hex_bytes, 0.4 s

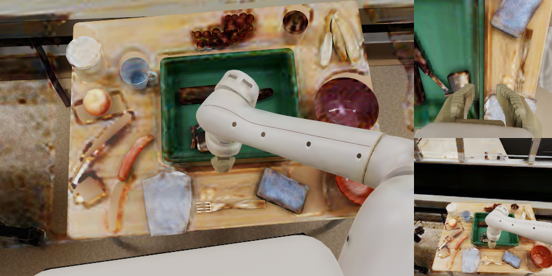R 36 1150 337, 0 100 0, 7 0 -100, 43. Camera 1250, 0 95 31, 100 0 0

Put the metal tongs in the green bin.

82B91F81E800800800B94
